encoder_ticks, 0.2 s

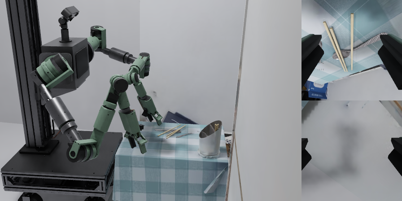R joints 126 -61 -71 -118 44 141 -16, 408 -449 176, 27 1 -96, 61 -78 16, 75. L joints 4 105 0 -70 -70 101 33, 438 39 103, 30 33 -89, -74 67 0, 59. Camera 599 -1777 901, -10 93 -34, 99 10 0
3483,1352,1236,707,2547,3650,1868,75,2097,3245,2053,1254,1255,3200,2420,59

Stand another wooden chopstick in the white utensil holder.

3483,1352,1236,707,2547,3650,1868,75,2106,3237,2064,1251,1265,3192,2422,25
